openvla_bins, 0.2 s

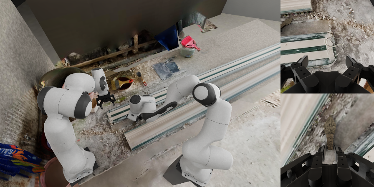R -26 202 1292, 1 50 86, -90 -36 23, 21. L -260 106 1248, 13 84 53, -95 25 -17, 85. Camera 1215, 0 -54 -84

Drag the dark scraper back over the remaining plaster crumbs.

128 128 128 128 129 128 64 128 128 128 128 128 128 255
